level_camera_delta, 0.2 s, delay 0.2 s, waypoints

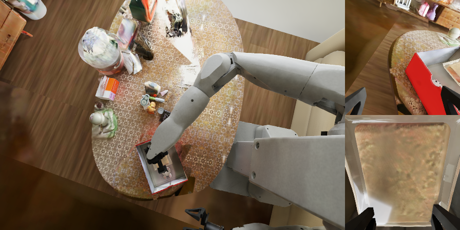R -79 891 -51, 0 100 0, -93 0 -36, 59. L 64 795 -353, -91 35 21, 11 -29 95, 89. Camera 980, 0 99 16, 100 0 0

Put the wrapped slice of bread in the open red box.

R503538496499499500493 L501500500501500501500
